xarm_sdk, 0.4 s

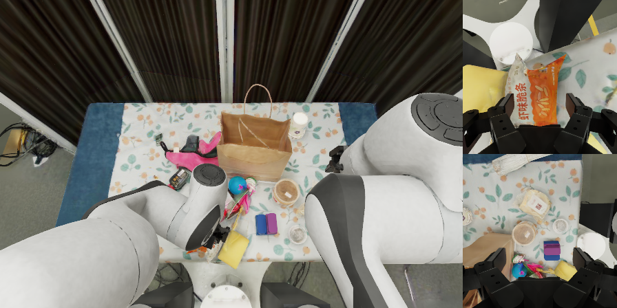R 337 -253 329, 3 -2 -100, -100 0 -3, 85. L 262 56 63, -31 12 -94, 34 94 1, 67. Camera 200 -37 872, 38 1 -92, 0 -100 -2
right.set_servo_cartesian([336.8, -253.1, 329.3, -178.4, -1.0, -90.0])
right.set_gripper_position(850)
left.set_servo_cartesian([262.3, 56.4, 63.5, 179.3, -19.2, 160.2])
left.set_gripper_position(670)

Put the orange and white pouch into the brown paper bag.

left.set_servo_cartesian([260.8, 52.7, 30.4, 180.0, -19.9, 160.1])
